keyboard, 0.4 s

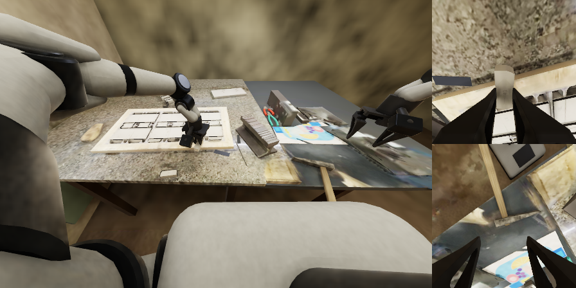R 478 273 286, -9 99 -13, -82 0 57, 64. L -84 399 401, 0 100 0, -96 0 27, 22. Base. Camera 468, 0 72 70, 100 0 0

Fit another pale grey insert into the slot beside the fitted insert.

L> a5 w19 q16 x10
